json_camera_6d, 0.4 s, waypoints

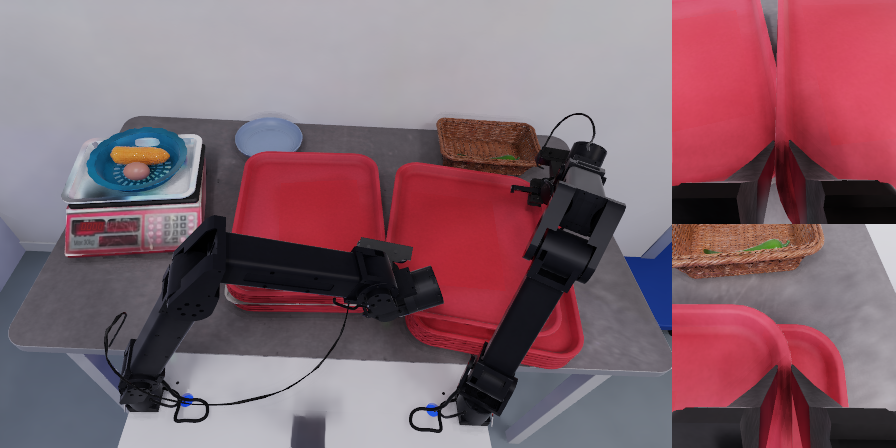R 478 -61 1021, 9 5 99, 98 17 -9, 12. L 95 104 855, 11 -11 99, 98 17 -9, 12. Camera 840, 4 -65 -76
{"right": {"position": [0.478, -0.061, 1.021], "rotation": [0.171, -0.985, 0.035, 0.981, 0.167, -0.095], "gripper": 0.012}, "left": {"position": [0.095, 0.104, 0.855], "rotation": [0.156, -0.980, -0.123, 0.982, 0.167, -0.091], "gripper": 0.012}}

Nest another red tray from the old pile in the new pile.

{"right": {"position": [0.544, -0.035, 1.029], "rotation": [0.166, -0.986, 0.011, 0.982, 0.164, -0.089], "gripper": 0.000}, "left": {"position": [0.158, 0.130, 0.868], "rotation": [0.156, -0.976, -0.149, 0.981, 0.171, -0.090], "gripper": 0.000}}
